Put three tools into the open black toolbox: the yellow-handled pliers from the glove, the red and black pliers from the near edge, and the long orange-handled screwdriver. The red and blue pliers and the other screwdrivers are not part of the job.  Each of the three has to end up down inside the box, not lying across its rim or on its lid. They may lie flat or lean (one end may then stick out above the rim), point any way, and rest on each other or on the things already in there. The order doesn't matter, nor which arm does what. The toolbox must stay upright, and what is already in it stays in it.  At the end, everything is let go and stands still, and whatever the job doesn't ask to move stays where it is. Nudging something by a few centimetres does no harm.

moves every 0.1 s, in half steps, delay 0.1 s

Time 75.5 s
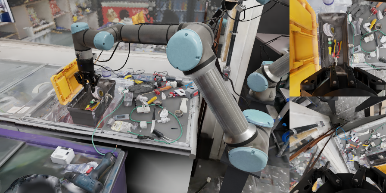C532 R601574575458587526445499417088 L431632475500600498597499475034

L523462517
L513478509
L506486505
L504490502
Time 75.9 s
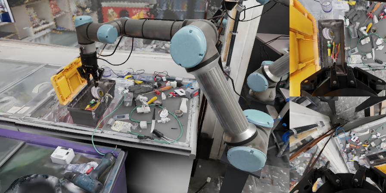C532 R601574575458587526445499417088 L434627478500600499597500475034

L504492502
L502494501
hold
hold
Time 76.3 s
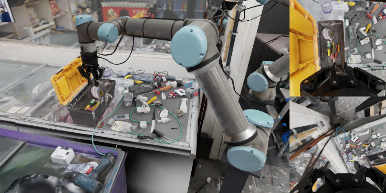C532 R601574575458587526445499417088 L435626478500600499597499475034

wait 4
L512510524500504500500
L552534590500516500500
L619566682500532500500
L614560670500530500500
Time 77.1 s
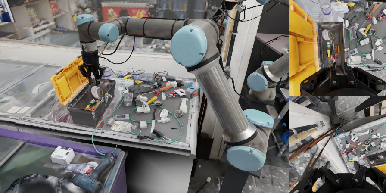C532 R601574575458587526445499417088 L437627482500600499596500473034

L686586735500546500500
L653568682500536500500
L730594729500550500500
L686574675500540500500
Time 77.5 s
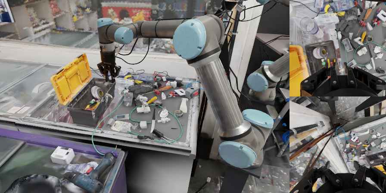C532 R601574575458587526445499417088 L454635507500600499591500458034

L643556627500530500500
L710576651501542498500
L667560612501532498500
L749586644501546498500
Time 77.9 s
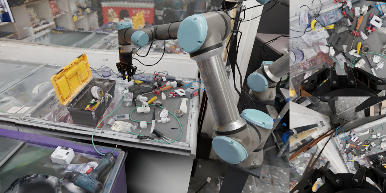C532 R601574575458587526445499417088 L476644526500600499583500444034

L701568608501536498500
L751580611502544501500
L692560578502534501500
L705564569500536500500
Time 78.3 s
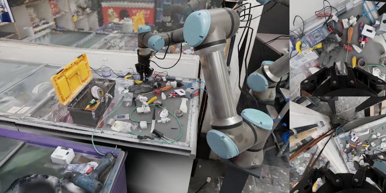C532 R601574575458587526445499417088 L502653541500600499572500431034

L674554551500532500500
L629540534500524500500
L585526520500516500500
L547514509500508500500
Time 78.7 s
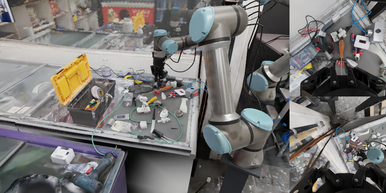C532 R601574575458587526445499417088 L523659548500600500562500422034

L523508503
L511504501
L504502500
hold
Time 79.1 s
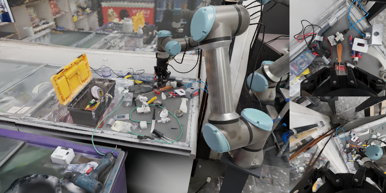C532 R601574575458587526445499417088 L527660549500600500560500420034

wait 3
L507508504
L516516508500502500500
L522524514
L520534513
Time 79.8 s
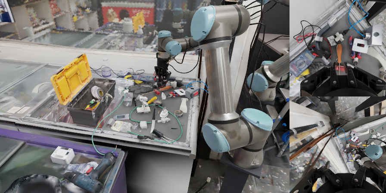C532 R601574575458587526445499417088 L528661550500600500560500420034

L514544507
L509546505
L504542502
L502536501
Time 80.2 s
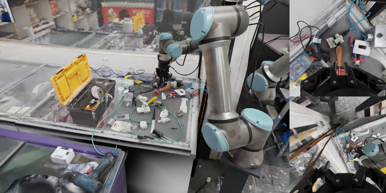C532 R601574575458587526445499417088 L530665551500600500560500420034

L502532501
L500528500
L500526500
L501524498
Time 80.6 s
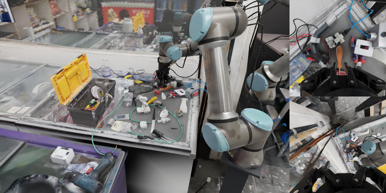C532 R601574575458587526445499417088 L530668551500600500560500420034

L501524498
L501524498
L500524500
L500524500
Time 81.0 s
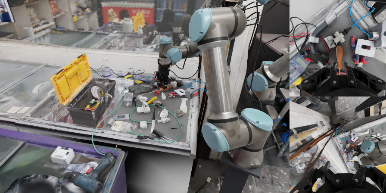C532 R601574575458587526445499417088 L530671551500600500560500420034

L500524500
L500524500
L500518500500502500465
L500514500500502500465
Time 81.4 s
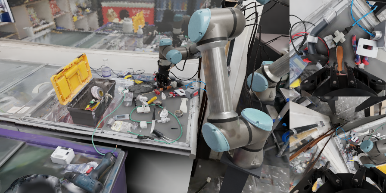C532 R601574575458587526445499417088 L530673551500600500560500420034

L501510498500502500465
L501508498
L501506498498502499476
L501506498498500499477
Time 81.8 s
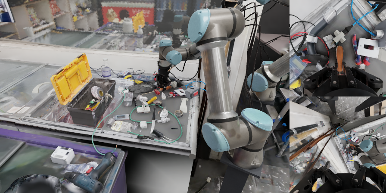C532 R601574575458587526445499417088 L530674551499600501559501419023

L501506498498500499477
L501506498
L501506498
L502506496
L502504496
L502458496
L502412496
L486372488
L469342481
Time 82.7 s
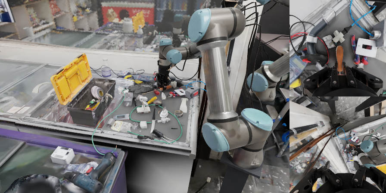C532 R601574575458587526445499417088 L531671550500600500559500419023

L444338464
L423340448
L435380457
L425382449
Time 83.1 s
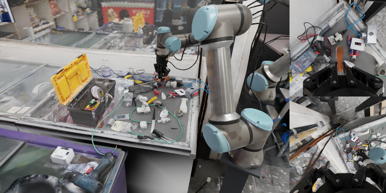C532 R601574575458587526445499417088 L525653547500600500559500419023

L420382447
L435406457
L451430468
L472458481
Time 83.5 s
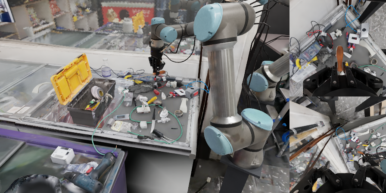C532 R601574575458587526445499417088 L517640542500600500559500419023

L485476490
L494488495
hold
L504504502
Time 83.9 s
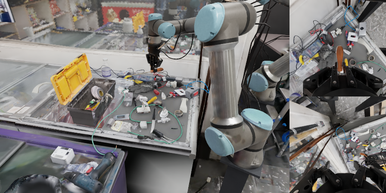C532 R601574575458587526445499417088 L513635539500600500559500419023

L504508505
L504508505
L504508505
L505508503
L504508502
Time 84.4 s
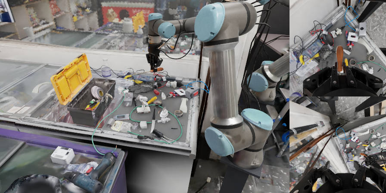C532 R601574575458587526445499417088 L514635540500600500559500419023

L502506501
hold
hold
hold
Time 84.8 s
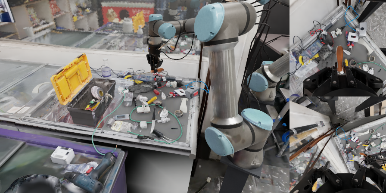C532 R601574575458587526445499417088 L514636540500600500559500419023

hold
L498496499
L498496499
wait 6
L496500498500496500490
L492500498500490500490
L486500497500484500490
L478500495500476500490
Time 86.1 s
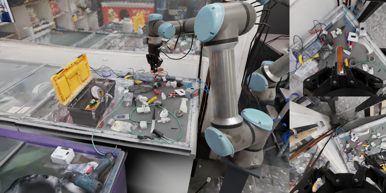C532 R601574575458587526445499417088 L513635540500600500560500420023

L471500494500468500490
L466502491500462500490
L458502489500454500490
L452502488500448500490
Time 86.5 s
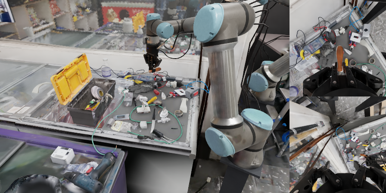C532 R601574575458587526445499417088 L510635539500600500569500428023

L447502486498440499490
L441502483498434499490
L436502480498428499490
L431502477498424499490
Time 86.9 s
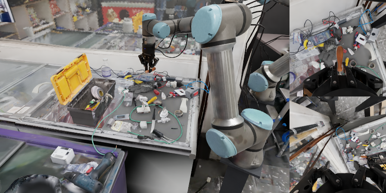C532 R601574575458587526445499417088 L505635538500600500582500443023

L427502475500420500490
L422502473500414500490
L419502469499410502490
L416502467499406502490
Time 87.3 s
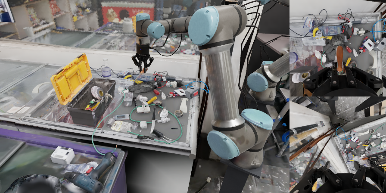C532 R601574575458587526445499417088 L496634534500600500597500476023

L413502463497402501490
L410502460498400499490
L408502456500398500490
L405504453500396500490
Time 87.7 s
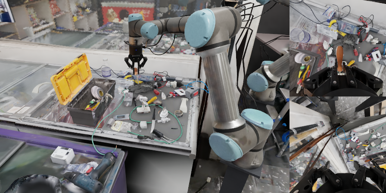C532 R601574575458587526445499417088 L485634530500600500599500516023

L404504450500394500490
L406504446500392500490
L405504444500390500490
L406504442500390500490
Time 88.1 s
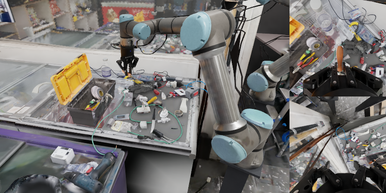C532 R601574575458587526445499417088 L475634525500600500586501552023

L406506437500388500490
L407506436500390500490
L408506434499390502490
L410506430497390501490
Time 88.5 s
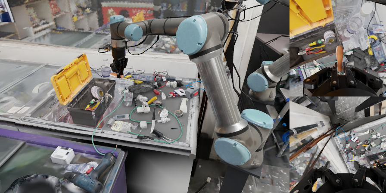C532 R601574575458587526445499417088 L463634517500600500549500587023

L413506429497392501490
L416508429500394500490
L418508428500396500490
L420508429500398500490
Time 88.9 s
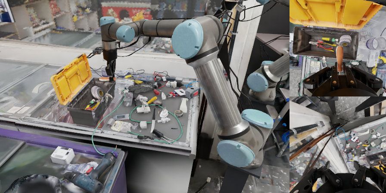C532 R601574575458587526445499417088 L452634509499600499506501600023

L423508428500400500490
L427508428500404500490
L431508430499406502490
L436508433499412502490
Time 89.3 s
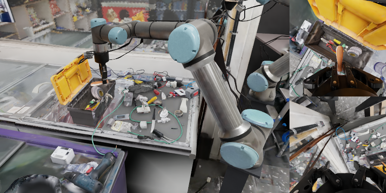C532 R601574575458587526445499417088 L443634500499600499465501594023

L440510434499416502490
L444510434500420500490
L448510439500426500490
L452508441500430500490
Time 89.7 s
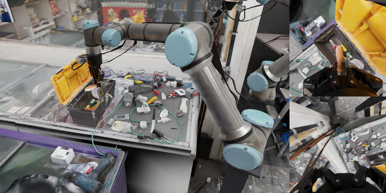C532 R601574575458587526445499417088 L435635492499600499434500575023

L458508446500436500490
L462508451500442500490
L466508457500450500490
L472508463500456500490
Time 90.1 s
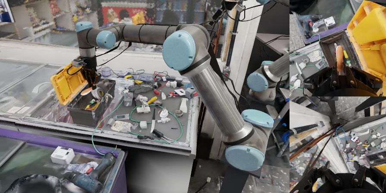C532 R601574575458587526445499417088 L430635486499600499416500555023

L476508469498464499490
L482508475498472499490
L487506482498480499490
L492506489498486499490
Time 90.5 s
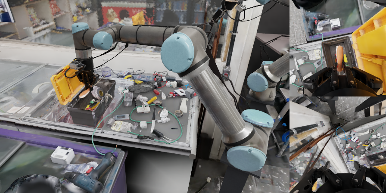C532 R601574575458587526445499417088 L427635482499600498409500541023

L495506493500492500490
L497506496
L499506497
L498506499
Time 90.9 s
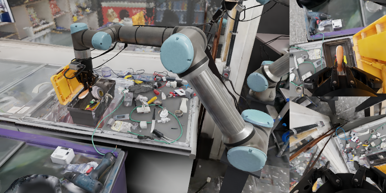C532 R601574575458587526445499417088 L426635481499600498407500537023

L500506500
L500504500
hold
hold
hold
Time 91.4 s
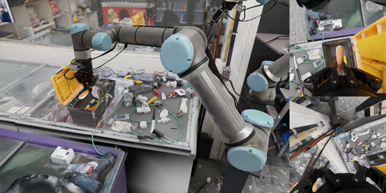C532 R601574575458587526445499417088 L426636480499600498407500536023

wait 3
L500510500
L500522500497500501490
L500534500
L500544500497498501490
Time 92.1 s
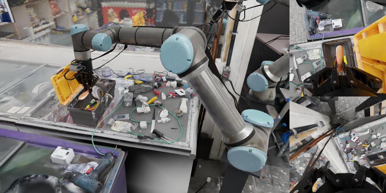C532 R601574575458587526445499417088 L426637480499600498407500536023

L501548503496496503490
L501538503
L501538503
L501538503
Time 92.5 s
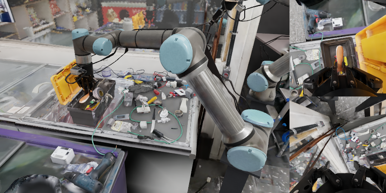C532 R601574575458587526445499417088 L426642480499600497407500535023

L500542500
L500546500
L500542500
L500542500
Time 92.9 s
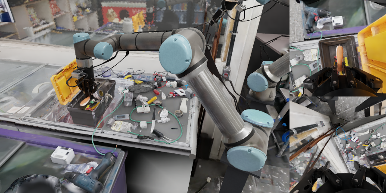C532 R601574575458587526445499417088 L426647480498600497406500535023

L500544500
L500546500
L499548502
L499542502
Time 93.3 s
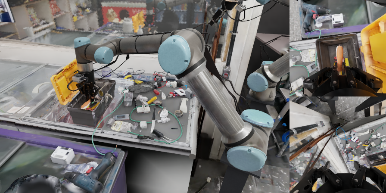C532 R601574575458587526445499417088 L426651480498600497406500535023

L499536502
L500528500
L500524500
L500522500
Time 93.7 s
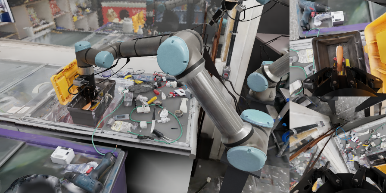C532 R601574575458587526445499417088 L426657480498600497406500535023

L500520500
L500520500
L500516500
L500512500
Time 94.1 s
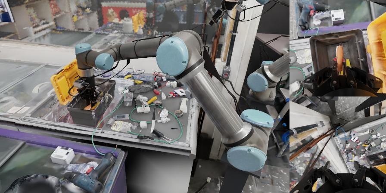C532 R601574575458587526445499417088 L426659480498600497406500535023

L500506500498500499514
L500504500498500499513
L500500500498500499513
L501498503500500500513
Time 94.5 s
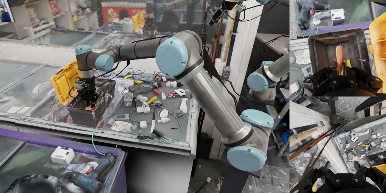C532 R601574575458587526445499417088 L426660480499600496406500535023

L501448503500500500508
L501400503
L512360499500500500540
L522330496502500501540
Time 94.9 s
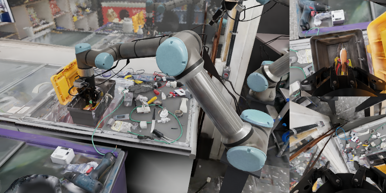C532 R601574575458587526445499417088 L427657480499600496406501535036

L553328489502500501540
L549366489502500501540
L572372484502500501537
L589376481500500500523
